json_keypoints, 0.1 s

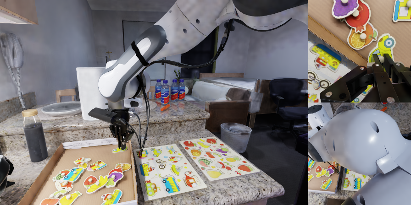R 578 291 83, 0 0 -100, 89 45 0, 12. Camera 10 421 413, 87 -43 -25, -44 -90 0
{"arm": {"points": [577.7, 290.4, 202.6, 563.5, 283.2, 82.5, 592.2, 297.9, 82.6]}}

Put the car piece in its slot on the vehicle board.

{"arm": {"points": [577.9, 246.5, 202.4, 568.7, 240.2, 82.5, 584.6, 252.3, 82.3]}}
